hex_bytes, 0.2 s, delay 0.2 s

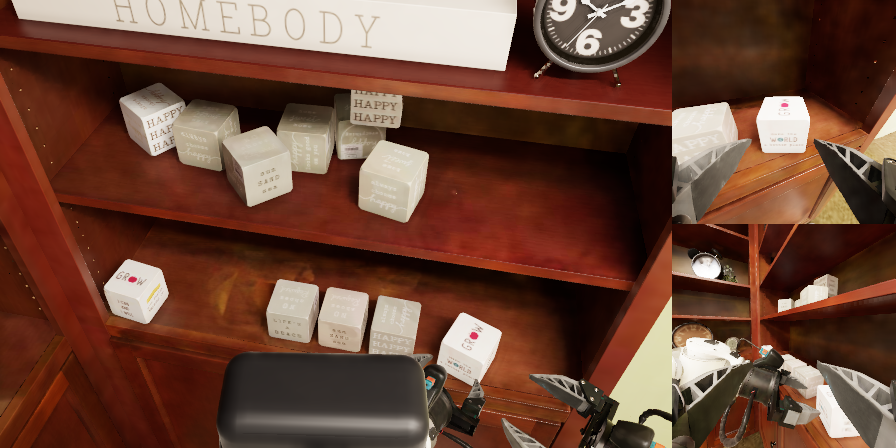R 236 699 385, -79 -9 60, 61 0 80, 85. L 182 826 509, 52 37 77, 83 0 -56, 84. Camera 889, 0 70 72, 100 0 0

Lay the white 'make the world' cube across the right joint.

8008008008008008000008038018AE80080080000C
